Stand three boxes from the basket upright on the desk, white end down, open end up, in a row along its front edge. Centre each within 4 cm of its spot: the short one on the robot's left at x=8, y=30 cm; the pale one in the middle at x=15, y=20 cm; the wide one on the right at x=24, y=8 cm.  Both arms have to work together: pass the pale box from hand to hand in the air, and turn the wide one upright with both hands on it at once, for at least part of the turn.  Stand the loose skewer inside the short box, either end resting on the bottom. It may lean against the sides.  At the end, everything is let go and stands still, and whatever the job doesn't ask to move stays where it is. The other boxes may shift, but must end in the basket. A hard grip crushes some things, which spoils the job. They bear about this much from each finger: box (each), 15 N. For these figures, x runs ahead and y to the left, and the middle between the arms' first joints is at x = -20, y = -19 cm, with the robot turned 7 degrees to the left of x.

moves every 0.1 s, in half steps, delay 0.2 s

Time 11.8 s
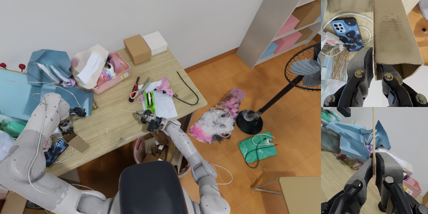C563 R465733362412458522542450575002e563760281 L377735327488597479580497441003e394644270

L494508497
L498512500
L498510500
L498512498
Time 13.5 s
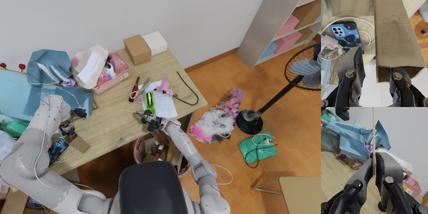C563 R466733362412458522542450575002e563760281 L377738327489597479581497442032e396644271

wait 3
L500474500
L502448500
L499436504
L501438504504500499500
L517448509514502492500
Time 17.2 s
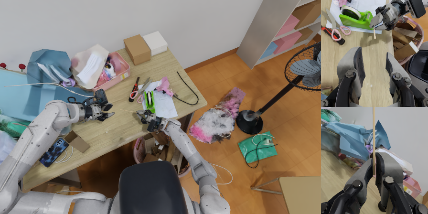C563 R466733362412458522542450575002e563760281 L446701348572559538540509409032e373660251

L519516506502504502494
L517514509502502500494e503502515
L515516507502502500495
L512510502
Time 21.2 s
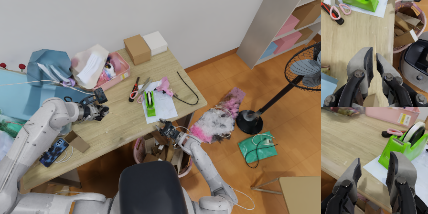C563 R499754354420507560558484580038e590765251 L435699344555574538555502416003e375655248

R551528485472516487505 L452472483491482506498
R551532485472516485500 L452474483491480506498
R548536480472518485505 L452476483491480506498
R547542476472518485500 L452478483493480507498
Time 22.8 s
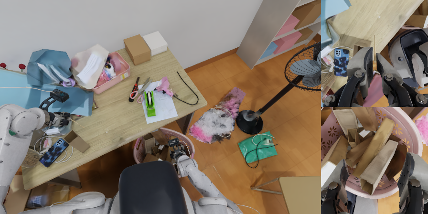C563 R528807323485580559596497528078e590767230 L396689329517590540594498465003e382647229

R486600430480520478500 L458496482497478504498
R485598434480520476500 L460496483497480504498e535472484
R486586443484516477500e416526471 L466498486495484503498e539468489
R486572455487514479500e413520464 L468500488495484505498
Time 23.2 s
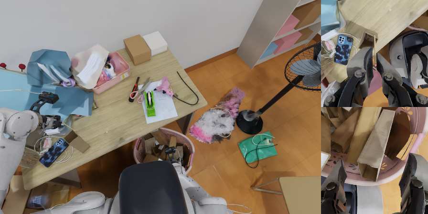C563 R528827309510588547598482513080e580771227 L388688326509591540598499480003e386643226

R492546466490510490500 L483500493498492502498
R498516487 L496498497
hold
hold
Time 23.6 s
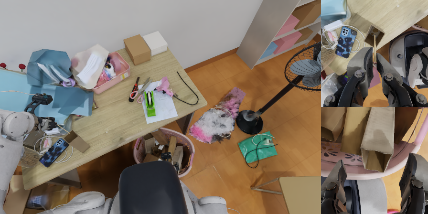C563 R526835304520589542596474508080e569774224 L384688324505592538599501486003e390640224

hold
R506514501498508500500 L499520494498500500508
R510526502496518499500 L497544485496500499500
R510532502494522499500e442504483 L498564487492500499500
R509532504494522497500e433504478 L501570494492500499500e501498508
R511540498494516499500 L500574500492500501500e499496514
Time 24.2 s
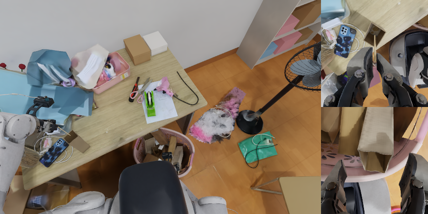C563 R527839305524589538597474499080e565775224 L384695323505593536599500486003e389641224

R513540504498508500500 L498576498491500503500
R513526506e466498486 L500554498494500501500
R510524510500502500496e458498484 L502556498494500499500
R509534504 L500566502494500501500
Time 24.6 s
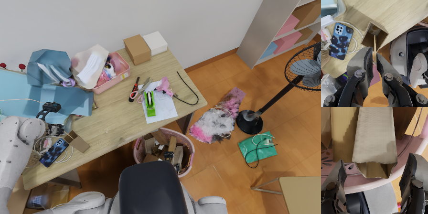C563 R529845306528589535596473493080e557775222 L384709323504595532599500486003e388641227

R511526504 L500556498494500501500
R505510505498500498495 L502546498494500499500
R499502504500500500495e479498494 L502544502
R500500502500500500495e478496488 L500546500494500501500
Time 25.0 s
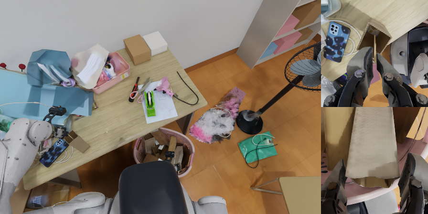C563 R531850306528590534596473492076e552775220 L383719323504596529599500486003e386642230

R501502496500502500495 L500536498
R500500498500500500495 L502528500e486514510
R500500500500500500495 L502524500e485514505
R502500500500500500495 L502518500498500500500
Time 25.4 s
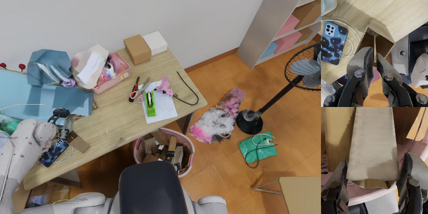C563 R530850307528590534596473491069e550774220 L383726324503596527599500487003e385643233

R502500500500500500495 L500516500
R500500500500500500495e485496491 L500516502
R500500500500500500495e483496491 L502516500
R498500498500500502495 L502516500498500500500
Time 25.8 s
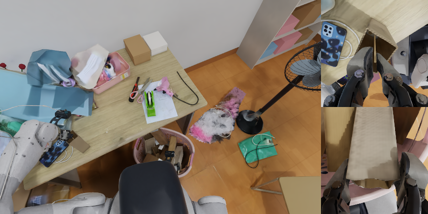C563 R531850307528590534596473492063e550774219 L383729324504597526599500487003e383645234

R500500500500500500495 L500510500498500500514
R502500500500500500495 L500504500498500500508
R500500500500500500495
R498500500500500500508
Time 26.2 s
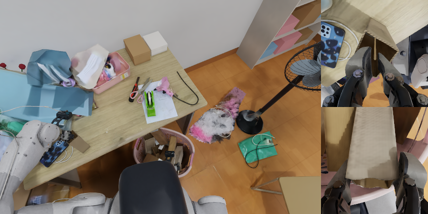C563 R531850307528590534596473491060e548774219 L383732323504597525599499487013e382645235

hold
hold
hold
hold
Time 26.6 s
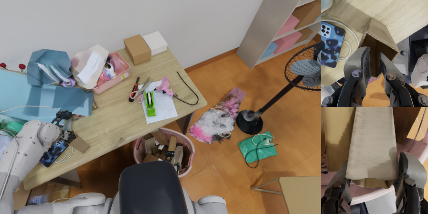C563 R530850307528590534596474491060e548774219 L383732323504597525599499487012e382645235

hold
hold
hold
R500500500500500500505
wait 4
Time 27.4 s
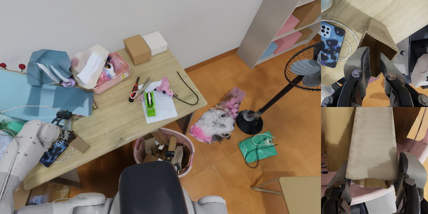C563 R530850307528590534596473491060e548774218 L384732324504597524599499487012e382645235

R500494500
R502488500
R503474496
R505462493
R514456492501496504500
R523452494503492509500e519490461
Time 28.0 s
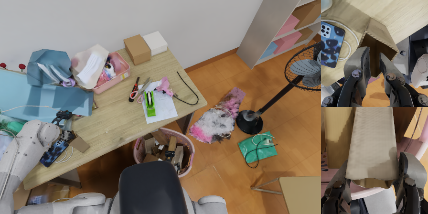C563 R531845306528590533596473491060e549773216 L384732324504597524599499487012e382645235

R547450500505484517500e545486451
R560450503508480526500
R576442508510478522500
R574438507510476522500
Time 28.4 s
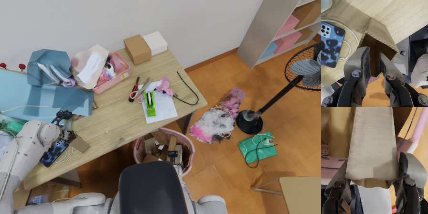C563 R537836305511592538599487503060e558771209 L384732324504597524599499487012e382645235

R568430508512476524500
R564426507510476522500
R558420506511474520500 L504466503504504501500
R554416506513474521500 L507432505506508501500
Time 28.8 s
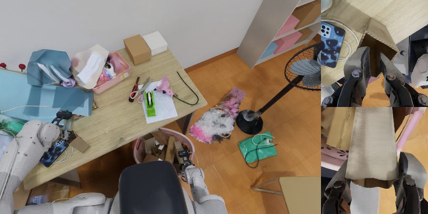C563 R548823306484589543597507522060e574765203 L384732324504597524599499487012e383645234

R548412507511474520500 L515440519518518503514
R544410506511474520500 L522468524524526502514
R529408507510474522500 L527488517522528502521
R518410503506474521500e571466521 L527492517524528502514
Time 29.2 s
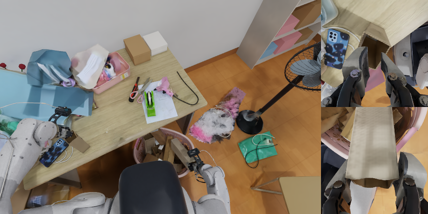C563 R555805306459580543588522543060e587759201 L387722326507594533597502474024e383646230

R499412504504474521500e578460530 L529492517524530500519e479532472
R487414502502474523500 L529494517522530500513e476534477
R467414500500474524500 L531492518522528500518
R457412504500476524500e568456551 L529492517522528500513
